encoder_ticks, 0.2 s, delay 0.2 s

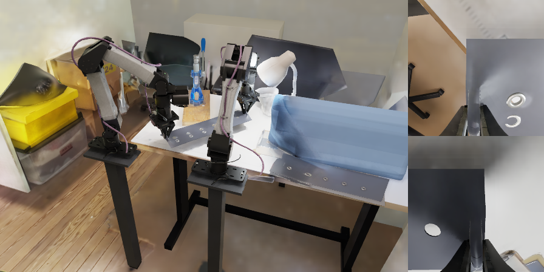R joints -1 121 95 -65 0 -51, 399 -233 81, -2 0 -100, 77 -64 -2, 9. L joints -66 82 48 -56 0 -116, 93 28 83, 0 -1 -100, 77 -64 0, 9. Camera -858 -477 816, 77 28 -57, 34 -94 0
2041,3427,3130,1309,2047,1470,9,1303,2984,2596,1416,2047,732,9

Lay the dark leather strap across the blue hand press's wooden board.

2042,3440,3148,1307,2044,1508,2,1382,2971,2582,1406,2048,851,2
